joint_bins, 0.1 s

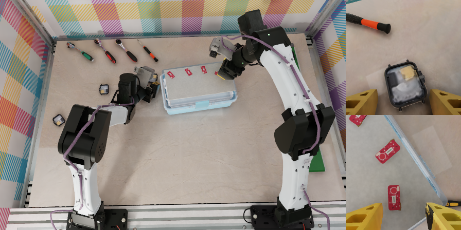R joints 15 130 131 -71 -18 -48, 487 -135 160, 23 37 -90, 90 -44 4, 42. L joints -14 127 64 32 12 8, 520 138 13, 76 -41 -51, -48 -88 -1, 50. Camera 28 38 902, 36 1 -93, -2 -100 -2

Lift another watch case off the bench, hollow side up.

128 131 129 128 128 127 112 128 128 128 128 128 128 135
